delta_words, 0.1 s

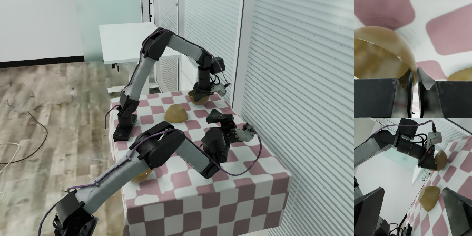R 167 582 993, 27 -29 92, 45 88 15, 86. L 105 673 1349, 7 98 20, -25 21 -94, 5. Camera 725, 0 50 86, 100 0 0

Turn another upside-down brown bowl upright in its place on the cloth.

R right 1 down 5 tipaway 0 open 1 L down 6 away 6 tipaway 3 ccw 1 tipleft 1 close 5
